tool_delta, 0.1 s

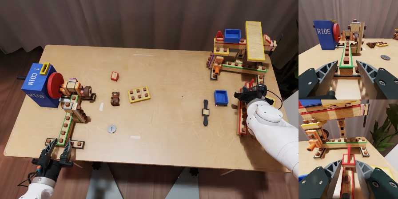R 439 756 460, 21 50 84, 97 0 -24, 30. L -350 788 226, 7 26 96, 100 0 -7, 49. Camera 829, 0 88 47, 100 0 0

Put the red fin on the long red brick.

R491498503500500499470 L500500500500500500501
